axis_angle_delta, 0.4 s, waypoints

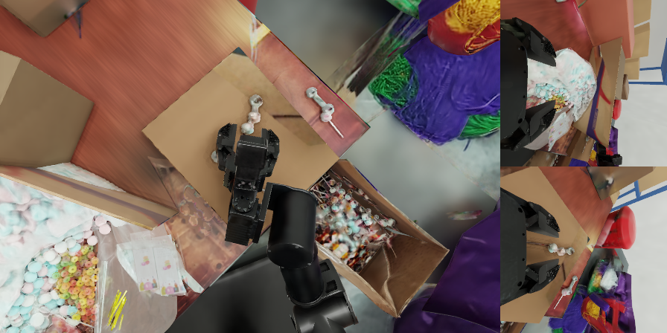R 526 -248 128, 67 -37 -65, -48 -87 0, 56. L 268 442 269, 76 -33 -57, -39 -92 2, 82. Camera 433 -155 841, 2 -9 -100, -36 -93 8

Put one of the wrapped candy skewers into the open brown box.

right position: 3.4 -2.7 -4.6; rotation: 0.09 -0.12 -0.99 0.9; gripper: 5.6
